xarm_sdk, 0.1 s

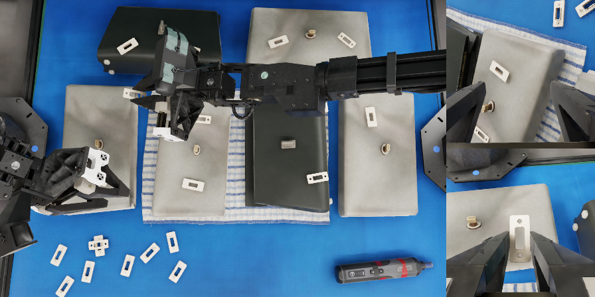R 62 161 166, 9 90 -43, 100 -9 1, 15. L -110 191 169, -25 -65 -72, -25 76 -60, 52. Camera -159 12 778, 21 1 -98, 1 -100 -1
right.set_servo_cartesian([62.0, 160.7, 166.0, 178.8, -64.5, 85.7])
right.set_gripper_position(211)
left.set_servo_cartesian([-110.1, 190.6, 169.1, -140.2, -21.0, -178.2])
left.set_gripper_position(744)

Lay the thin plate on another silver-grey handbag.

right.set_servo_cartesian([68.3, 189.7, 148.7, 179.6, -56.9, 84.5])
right.set_gripper_position(0)
left.set_servo_cartesian([-141.8, 219.4, 137.2, -158.9, -15.8, -173.8])
left.set_gripper_position(750)
